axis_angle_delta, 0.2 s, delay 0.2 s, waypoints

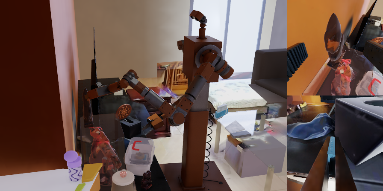R 351 -260 74, 89 20 -40, 22 -98 0, 0. L 681 304 582, 54 -72 -43, -80 -60 0, 88. Camera 565 1774 1106, -10 -93 -34, -99 11 0

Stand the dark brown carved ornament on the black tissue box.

right position: -6.7 -4.5 8.0; rotation: 0.09 -0.48 -0.87 9.2
left position: 0.4 -0.2 0.0; rotation: 0.52 0.61 -0.60 0.4; gripper: 8.8
